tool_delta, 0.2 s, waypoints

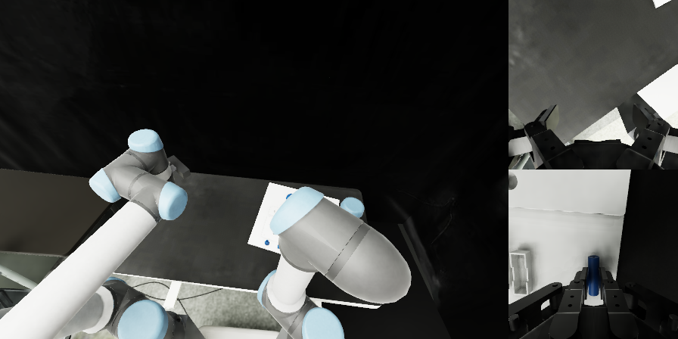R 363 933 466, 0 100 0, 97 0 -23, 13. L -273 657 472, 0 100 3, 71 2 -70, 85. Camera 964, 2 71 70, 100 -3 0

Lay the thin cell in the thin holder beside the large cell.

R500500481500500500487 L500500500
